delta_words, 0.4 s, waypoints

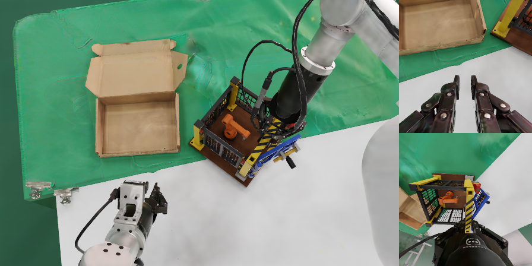R 162 795 258, -28 87 -40, 81 -1 -59, 18. L -124 864 152, 6 82 57, 99 0 -11, 17. Camera 988, 0 94 33, 100 0 0

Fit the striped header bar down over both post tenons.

R right 1 down 8 near 1 tipaway 0 close 18 L right 0 close 1
